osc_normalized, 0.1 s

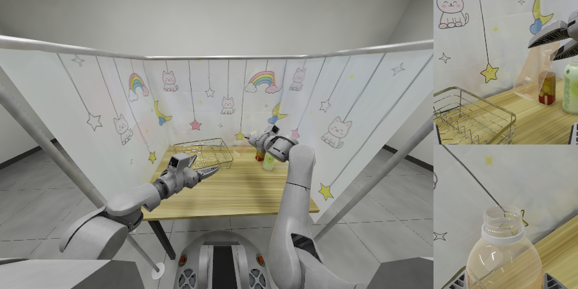R 540 -179 266, 90 7 -44, -22 -79 -57, 65. L 329 75 271, 82 -50 -26, -54 -84 -9, 119. Base. Camera -113 24 650, 84 0 -54, 0 -100 -1

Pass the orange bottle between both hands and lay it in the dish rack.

[-0.071, 0.038, 0.002, 0.094, -0.016, 0.070, -0.02, 0.037, -0.049, -0.004, 0.064, -0.018, -0.090, -0.98, 0.001, 0.002, 0.001]
